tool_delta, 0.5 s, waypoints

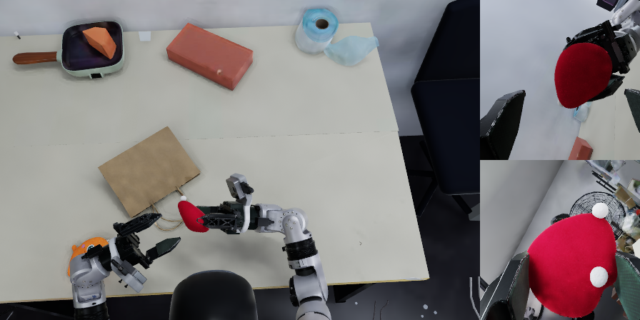R -90 761 249, -88 -45 -12, -45 75 48, 57. L -146 757 222, 90 -18 40, 31 91 -27, 81. Camera 983, -1 90 44, 100 1 0

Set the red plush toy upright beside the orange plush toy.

R504492504505507504460 L502502504499502500501
